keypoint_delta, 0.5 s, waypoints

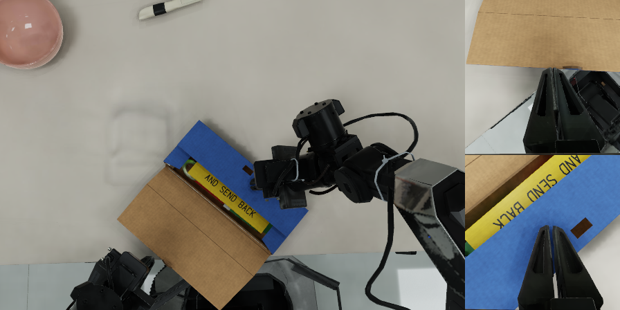R 44 846 110, -72 69 -8, -13 -2 99, 0. L -138 807 -26, 42 71 56, 80 0 -60, 0. Camera 909, 0 98 19, 100 0 0

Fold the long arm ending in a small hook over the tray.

R499506500504501496504502496 L498540517490523471491523473
